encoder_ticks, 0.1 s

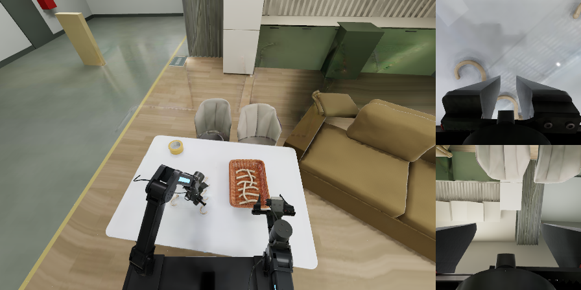R joints -6 6 0 -1 -2 -2, 247 -269 322, 99 -7 -13, 7 100 -3, 86. L joints -24 136 73 -28 -1 17, 340 106 43, -1 1 -100, 65 76 0, 21. Camera -90 -53 1052, 66 2 -75, 1 -100 -1
1977,2115,2048,2038,2029,2021,86,1778,3594,2882,1734,2041,2239,21

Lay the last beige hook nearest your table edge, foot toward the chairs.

1977,2115,2048,2038,2029,2021,86,1814,3580,2873,1732,2041,2317,22
